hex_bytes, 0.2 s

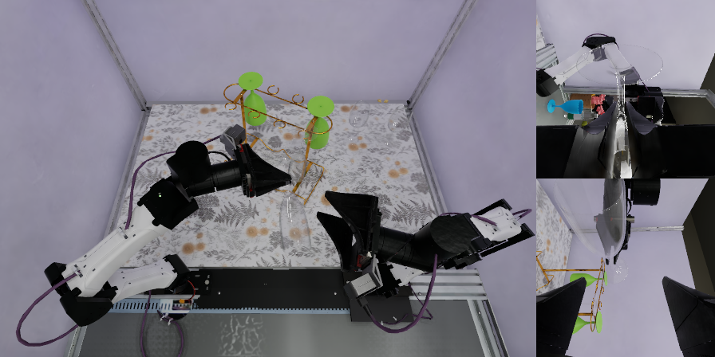R 105 501 221, -96 -1 27, 1 -100 0, 90. L 29 526 309, 96 5 28, 5 -100 2, 9. Camera 940, -1 86 50, 100 1 0

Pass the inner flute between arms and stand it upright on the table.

7FD8047FD80080080000C8008088008007FF811FFF
